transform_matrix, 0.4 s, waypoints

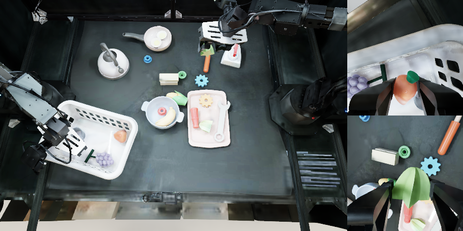R 136 -113 183, 18 39 -90, 19 -91 -36, 40. L -169 317 63, -16 11 -98, 53 85 1, 27. Camera -318 -13 784, 35 0 -94, 2 -100 0
right matrix: 0.964 0.194 0.182 0.136 0.110 -0.913 0.392 -0.113 0.242 -0.358 -0.902 0.183; gripper: 0.040
left matrix: -0.832 0.530 -0.165 -0.169 0.519 0.848 0.109 0.317 0.198 0.006 -0.980 0.063; gripper: 0.027

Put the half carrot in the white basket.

right matrix: 0.838 0.507 0.202 0.116 0.398 -0.822 0.408 -0.133 0.373 -0.261 -0.890 0.200; gripper: 0.000
left matrix: -0.834 0.524 -0.172 -0.168 0.513 0.852 0.105 0.316 0.201 -0.001 -0.980 0.041; gripper: 0.000
